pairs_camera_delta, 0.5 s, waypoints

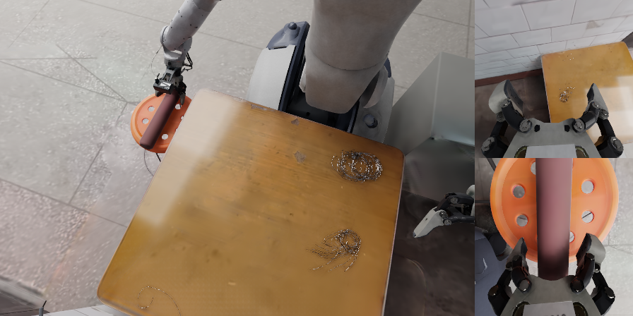R -272 -237 1228, -20 83 53, -94 -32 14, 99. L 320 151 432, -39 89 25, -88 -44 19, 126. Camera 816, 0 -39 -92

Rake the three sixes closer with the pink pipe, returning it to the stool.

R: position x=+0 y=-1 z=+0 rotation rx=+0.3 ry=-0.2 rz=+0.6 grip=-72
